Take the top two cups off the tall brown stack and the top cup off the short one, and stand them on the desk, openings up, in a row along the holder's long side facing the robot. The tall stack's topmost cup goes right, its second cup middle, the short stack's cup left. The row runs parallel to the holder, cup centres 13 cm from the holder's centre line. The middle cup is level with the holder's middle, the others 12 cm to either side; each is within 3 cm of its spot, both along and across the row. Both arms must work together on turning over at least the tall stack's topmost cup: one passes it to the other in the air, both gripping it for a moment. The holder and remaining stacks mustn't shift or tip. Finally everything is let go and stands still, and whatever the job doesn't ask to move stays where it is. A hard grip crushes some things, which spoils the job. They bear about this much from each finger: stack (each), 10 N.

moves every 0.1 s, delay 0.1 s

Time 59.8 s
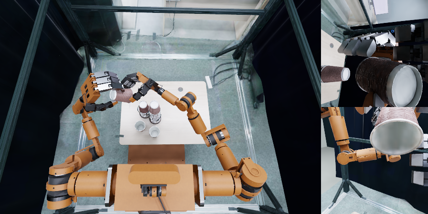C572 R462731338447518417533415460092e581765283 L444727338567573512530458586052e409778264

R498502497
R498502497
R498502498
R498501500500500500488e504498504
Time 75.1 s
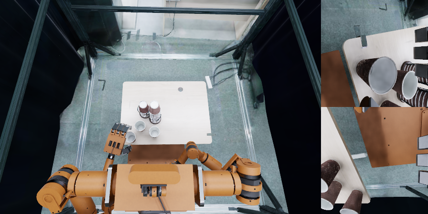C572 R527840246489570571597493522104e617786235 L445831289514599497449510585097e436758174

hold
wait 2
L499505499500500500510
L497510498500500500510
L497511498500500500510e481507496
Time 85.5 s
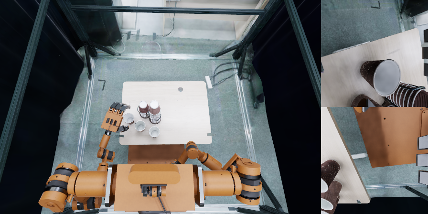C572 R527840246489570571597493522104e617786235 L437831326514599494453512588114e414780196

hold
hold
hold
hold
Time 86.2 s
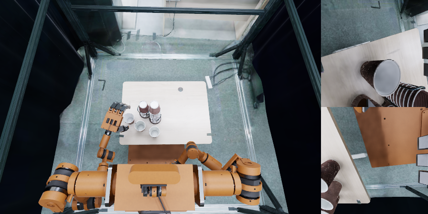C572 R527840246489570571597493522104e617786235 L437831326514599494453512588114e414780196

done
